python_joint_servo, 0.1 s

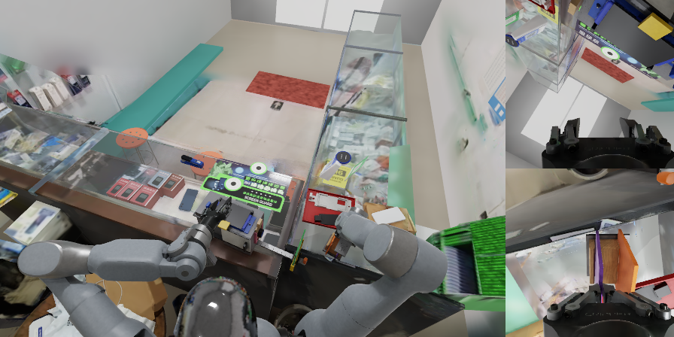R joints -83 -68 10 118 3 13 -18, 399 -471 123, 30 -23 -93, 62 78 0, 5. L joints 130 43 -113 -139 40 28 71, 474 16 347, 89 -32 -33, 14 87 -47, 56. Camera -105 -49 1154, 67 -5 -74, -6 -100 1
right.servo_j([-1.444, -1.181, 0.169, 2.065, 0.055, 0.233, -0.313])
right.gripper.move(0.005)
left.servo_j([2.268, 0.753, -1.972, -2.426, 0.693, 0.480, 1.236])
left.gripper.move(0.056)

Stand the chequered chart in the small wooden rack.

right.servo_j([-1.446, -1.180, 0.169, 2.070, 0.053, 0.229, -0.312])
right.gripper.move(0.000)
